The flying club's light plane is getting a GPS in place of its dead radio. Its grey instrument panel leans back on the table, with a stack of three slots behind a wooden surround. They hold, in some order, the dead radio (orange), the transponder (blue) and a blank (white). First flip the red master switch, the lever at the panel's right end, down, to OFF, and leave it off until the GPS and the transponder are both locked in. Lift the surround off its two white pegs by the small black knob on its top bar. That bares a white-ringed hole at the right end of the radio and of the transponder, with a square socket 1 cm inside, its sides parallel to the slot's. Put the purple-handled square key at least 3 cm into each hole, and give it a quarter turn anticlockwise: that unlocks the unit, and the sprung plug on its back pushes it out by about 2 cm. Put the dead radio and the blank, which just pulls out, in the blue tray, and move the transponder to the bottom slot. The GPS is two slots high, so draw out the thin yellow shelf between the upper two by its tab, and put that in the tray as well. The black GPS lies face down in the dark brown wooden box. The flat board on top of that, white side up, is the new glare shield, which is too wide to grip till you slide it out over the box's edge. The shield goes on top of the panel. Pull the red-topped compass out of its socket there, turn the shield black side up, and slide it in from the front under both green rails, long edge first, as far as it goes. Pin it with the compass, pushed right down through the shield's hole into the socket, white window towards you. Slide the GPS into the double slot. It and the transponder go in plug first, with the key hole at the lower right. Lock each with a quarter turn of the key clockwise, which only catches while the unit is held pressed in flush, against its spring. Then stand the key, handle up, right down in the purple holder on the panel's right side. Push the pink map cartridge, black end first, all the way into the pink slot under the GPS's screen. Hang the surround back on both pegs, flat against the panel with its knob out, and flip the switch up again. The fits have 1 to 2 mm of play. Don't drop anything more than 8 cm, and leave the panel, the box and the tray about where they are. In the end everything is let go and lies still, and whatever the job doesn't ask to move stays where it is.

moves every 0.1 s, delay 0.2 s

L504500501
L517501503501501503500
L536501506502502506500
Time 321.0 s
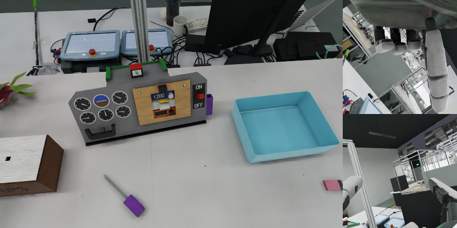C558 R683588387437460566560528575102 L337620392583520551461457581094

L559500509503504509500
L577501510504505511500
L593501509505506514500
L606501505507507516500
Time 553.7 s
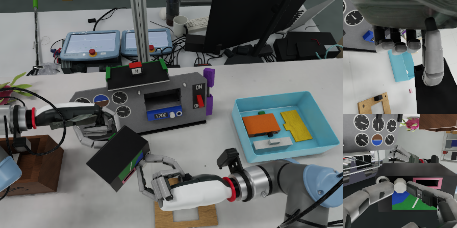C558 R483638296421503561439499421017 L462634313581517443558500582023

L500500500500500500506
L500500500500500500505
L500500500500500500505
L500500500500500500505
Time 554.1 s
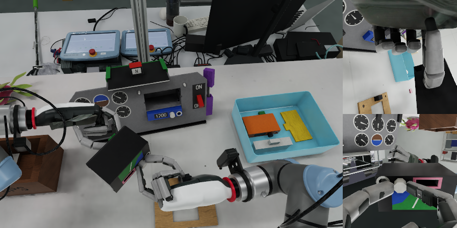C558 R483638296421503561439499421017 L462634313581517443558500582030

L500500500500500500505
L500500500500500500505
L500500500500500500505
L500500500500500500505
L500500500501500500505
L499498501503501500505
L499496501508503501505
L498493502512505502505
L497491504517506503505
L495489505520507503505
L494488507524508504505
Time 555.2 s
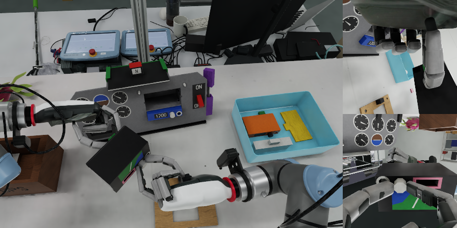C558 R483638296421503561439499421017 L462633313578525442561493579030

L493487509527509505505
L492486512529509506500
L490485515531510506500
L489483518533510506500
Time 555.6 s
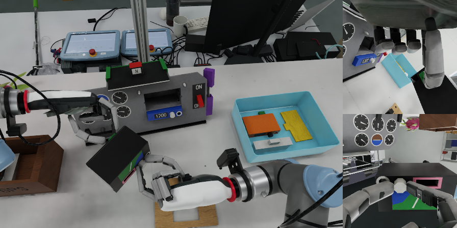C558 R483638296421503561439499421017 L460629316570546445569475567030

L488482521536511506500
L487480524537510507500
L486478528537510507500
L486475530537510508500
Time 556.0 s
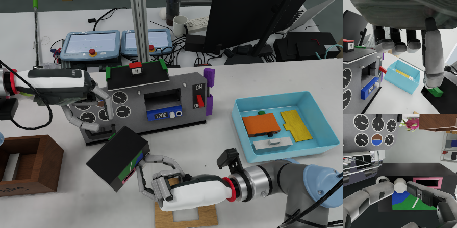C558 R483638296421503561439499421017 L456623322559571462579457543030

L486473532537510508500
L487470532537510508500
L487468532535509507500
L487467532534509507500
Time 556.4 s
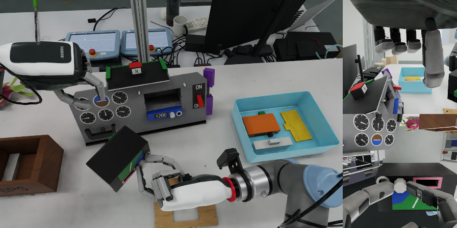C558 R483638296421503561439499421017 L451615333548588492588453511030

L488466530532508507500
L489466528530508507500
L491466525527507506500
L492468522524506505500
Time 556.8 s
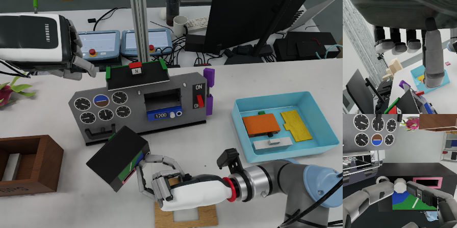C558 R483638296421503561439499421017 L447603344540588525591463483030

L494471518521505504500
L495476514517504504500
L496482511513503503500
L497488507508502502500
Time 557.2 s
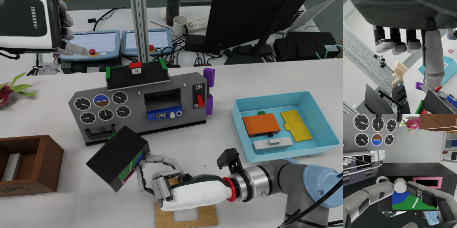C558 R483638296421503561439499421017 L444593351537580546592476468030

L498494503503500501500
L499498501
hold
hold
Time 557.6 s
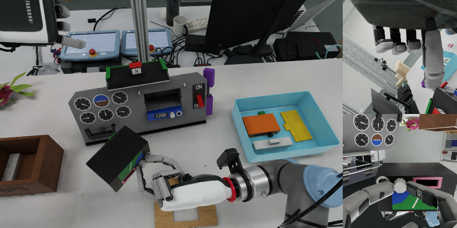C558 R483638296421503561439499421017 L444589353537577553591482463030

hold
L499500501501500500500
L499503502502501500500
L498507503504501501500
L497512504505501503500
L497518505506501504500
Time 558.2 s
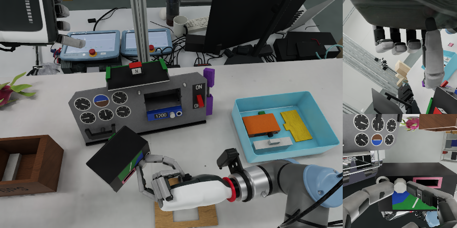C558 R483638296421503561439499421017 L443589354537576554591482463030

L497521505508501505500
L497525506509502505500
L495527507511502506500
L495529507512503507500
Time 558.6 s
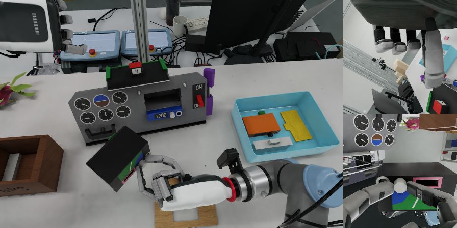C558 R483638296421503561439499421017 L443594356534572560591490460030

L494531506513503508500
L494533505513504509500
L494534504514505509500
L495535503515506510500
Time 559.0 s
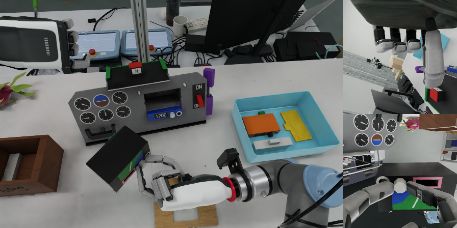C558 R483638296421503561439499421017 L441604358530565570590505457030

L495536502516506510500
L495536500516507511500
L495536498516507511500
L497535495516508511500
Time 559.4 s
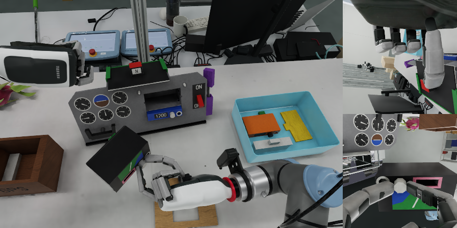C558 R483638296421503561439499421017 L439615360528554579585525453030

L498535493516509511500
L499534491516510512500
L499533489515511512500
L500532486515511511500
